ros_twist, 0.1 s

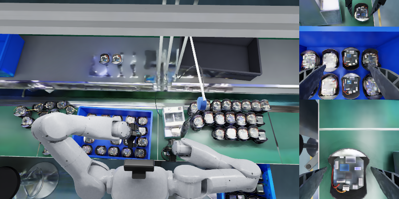R 156 -162 22, 1 21 -98, 100 0 0, 79. L 225 49 144, -1 -36 -93, -100 3 0, 80. Camera 71 -45 1254, 35 2 -94, 2 -100 -1

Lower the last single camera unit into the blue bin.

right_twist: {linear: {x: 0.001, y: -0.055, z: 0.027}, angular: {x: 0.19, y: 0.00, z: 0.01}}
right_gripper: {position: 0.080}
left_twist: {linear: {x: -0.002, y: -0.049, z: 0.035}, angular: {x: 0.00, y: 0.00, z: 0.00}}
left_gripper: {position: 0.080}
